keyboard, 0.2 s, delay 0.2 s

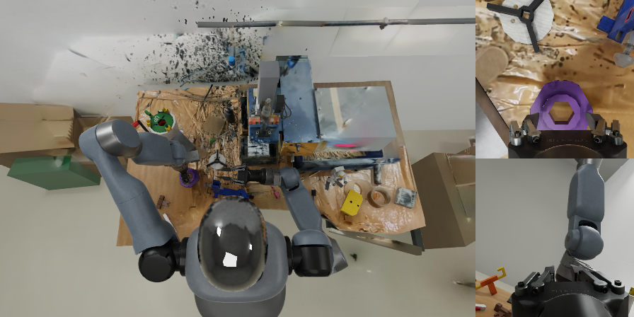R -92 1041 334, -99 -16 1, 8 -43 90, 25. L -260 1260 391, 0 100 0, 22 0 -98, 72. Camera 1283, -1 93 36, 100 1 0

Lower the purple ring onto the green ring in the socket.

-
